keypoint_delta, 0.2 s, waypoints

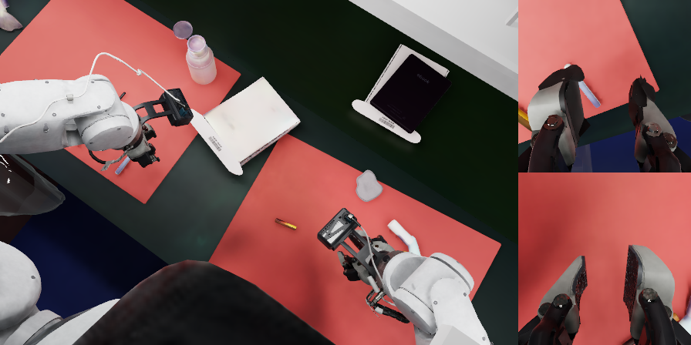R 173 941 84, -35 87 34, 71 0 71, 31. L -227 942 285, 9 99 6, 47 1 -88, 35. Camera 1029, 0 97 24, 100 0 0

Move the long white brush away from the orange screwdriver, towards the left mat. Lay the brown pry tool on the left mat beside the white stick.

R558490462531518497555517480 L612498449492498479529499500
